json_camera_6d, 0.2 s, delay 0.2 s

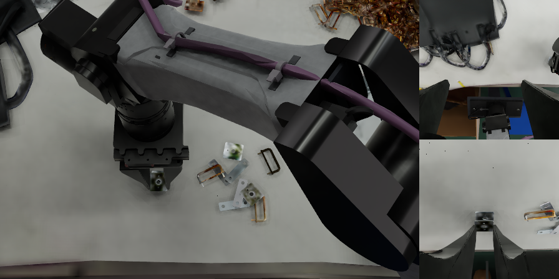R -62 43 712, 4 38 93, 100 -2 -3, 20. L -300 -114 470, 2 -11 99, 100 -3 -2, 87. Camera 703, -2 -35 -94
{"right": {"position": [-0.062, 0.043, 0.712], "rotation": [-0.004, -0.926, 0.378, 0.999, -0.018, -0.034], "gripper": 0.020}, "left": {"position": [-0.300, -0.114, 0.470], "rotation": [-0.033, -0.994, -0.105, 0.999, -0.031, -0.019], "gripper": 0.087}}

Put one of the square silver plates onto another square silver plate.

{"right": {"position": [-0.063, 0.038, 0.707], "rotation": [0.013, -0.936, 0.353, 1.000, 0.005, -0.025], "gripper": 0.000}, "left": {"position": [-0.300, -0.114, 0.470], "rotation": [-0.033, -0.994, -0.105, 0.999, -0.031, -0.019], "gripper": 0.087}}
